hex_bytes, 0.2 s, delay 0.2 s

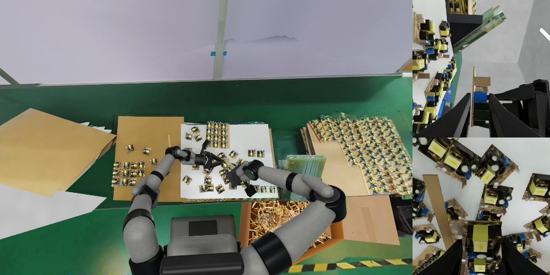R 146 1065 267, -14 97 21, -79 2 -61, 34. L 90 1077 341, 99 -2 -11, -2 -100 2, 16. Camera 1163, 1 91 40, 100 -1 0

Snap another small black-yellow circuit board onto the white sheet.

82A7FE7F27F580F809FFF800800800800800800FFF
